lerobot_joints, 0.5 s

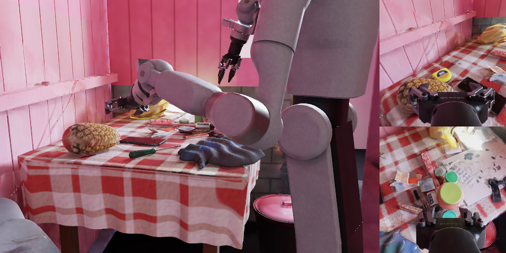R joints 67 47 -118 115 158 -17 44, 492 -248 213, 38 -5 -92, -5 -100 3, 64. L joints 70 -65 -28 -108 -14 41 10, 590 226 125, 86 -22 -47, -31 -95 -11, 102. Camera -345 968 329, 63 -75 -21, -76 -64 0
{"right_j1.pos": 66.9, "right_j2.pos": 47.2, "right_j3.pos": -118.3, "right_j4.pos": 115.2, "right_j5.pos": 158.4, "right_j6.pos": -16.9, "right_j7.pos": 44.2, "right_grip.pos": 63, "left_j1.pos": 70.5, "left_j2.pos": -65.0, "left_j3.pos": -28.4, "left_j4.pos": -107.6, "left_j5.pos": -13.9, "left_j6.pos": 40.6, "left_j7.pos": 10.1, "left_grip.pos": 100}

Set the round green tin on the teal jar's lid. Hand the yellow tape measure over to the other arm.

{"right_j1.pos": 52.0, "right_j2.pos": 56.9, "right_j3.pos": -106.5, "right_j4.pos": 105.9, "right_j5.pos": 161.5, "right_j6.pos": -1.2, "right_j7.pos": 54.8, "right_grip.pos": 62, "left_j1.pos": 44.9, "left_j2.pos": -44.1, "left_j3.pos": 0.7, "left_j4.pos": -93.2, "left_j5.pos": -38.6, "left_j6.pos": 41.6, "left_j7.pos": 2.4, "left_grip.pos": 100}
